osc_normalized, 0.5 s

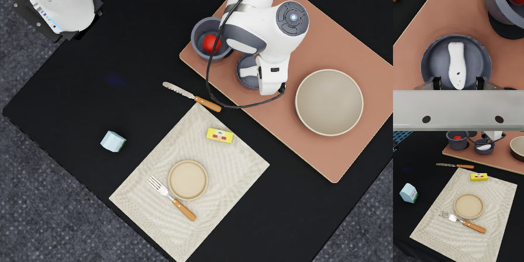R 594 221 82, -1 0 -100, -70 72 1, 49. Camera 625 -98 880, -6 6 -100, 77 64 -1

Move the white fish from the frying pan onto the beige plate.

[0.014, 0.001, -0.049, -0.009, -0.002, 0.013, -0.22]
